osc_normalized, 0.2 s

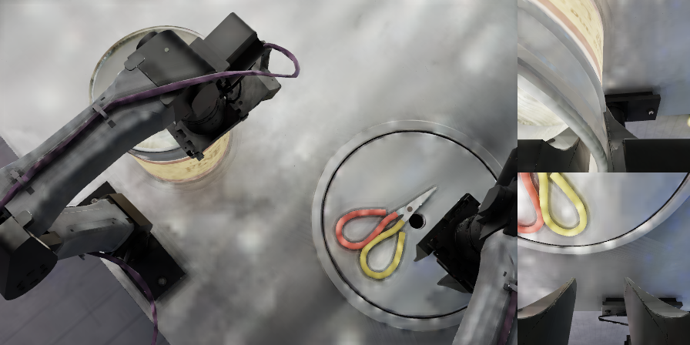R 319 -118 136, -2 -1 -100, 3 -100 1, 43. L 175 240 156, 9 -4 -100, -6 -100 4, 8. Camera 94 10 949, 15 17 -97, 75 -67 0

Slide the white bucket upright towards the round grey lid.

[0.000, 0.000, 0.000, 0.000, 0.000, 0.000, 0.00, 0.000, -0.050, -0.103, 0.019, -0.002, 0.003, 1.00]
